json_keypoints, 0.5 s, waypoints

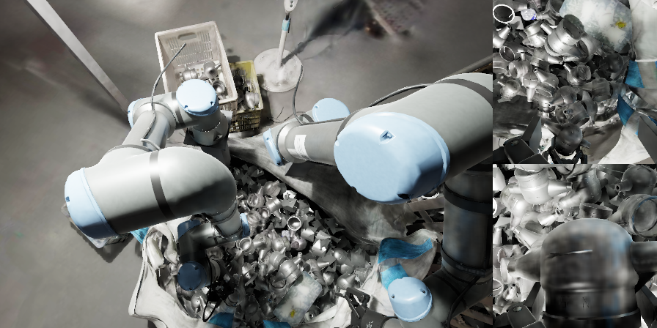R 501 -51 528, 0 25 -97, 89 -44 -12, 82. L 542 309 728, 1 -43 -90, 100 1 0, 88. Camera 368 6 1542, -28 -5 -96, -16 99 0
{"right": {"points": [501.0, -81.1, 644.1, 455.6, -28.2, 534.0, 546.3, -72.9, 522.2]}, "left": {"points": [540.8, 361.4, 835.9, 595.6, 310.0, 728.0, 488.0, 308.8, 727.6]}}

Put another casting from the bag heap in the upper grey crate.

{"right": {"points": [382.8, -228.0, 690.8, 364.0, -182.5, 577.2, 403.9, -228.0, 568.8]}, "left": {"points": [540.5, 361.1, 836.0, 595.3, 309.8, 728.1, 487.9, 308.6, 727.6]}}
